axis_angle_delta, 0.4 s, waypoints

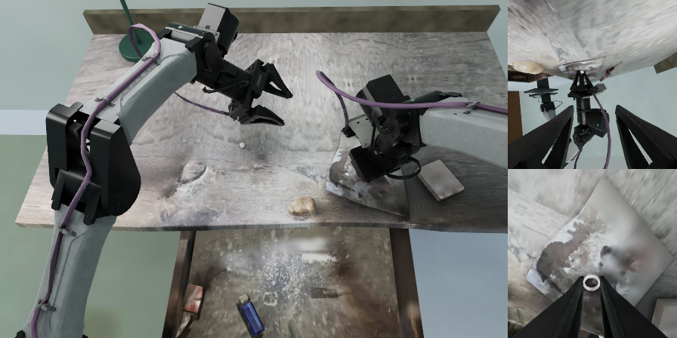R 399 -157 21, 18 9 -98, 44 -90 0, 20. L 469 22 138, -9 -83 -55, 95 -24 22, 56. Camera 19 29 672, 50 7 -86, 5 -100 -5

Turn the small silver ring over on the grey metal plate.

right position: -0.1 -0.1 0.0; rotation: -0.13 0.97 -0.21 0.1; gripper: 4.2
left rotation: -0.06 0.88 0.47 0.1; gripper: 5.6
